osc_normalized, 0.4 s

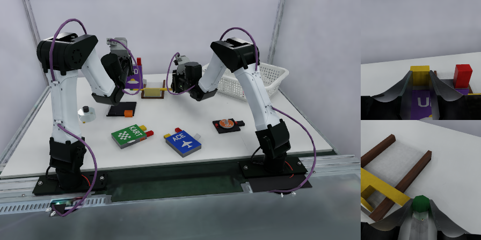R 529 -44 54, 92 37 -14, 38 -93 0, 21. L 459 157 210, 96 -11 27, -11 -99 0, 24. Camera -575 52 607, 82 -9 -56, -11 -99 0

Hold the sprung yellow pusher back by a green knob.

[0.135, -0.019, -0.017, -0.012, -0.001, 0.011, 1.00, -0.063, -0.061, 0.091, 0.008, 0.010, 0.041, 1.00]
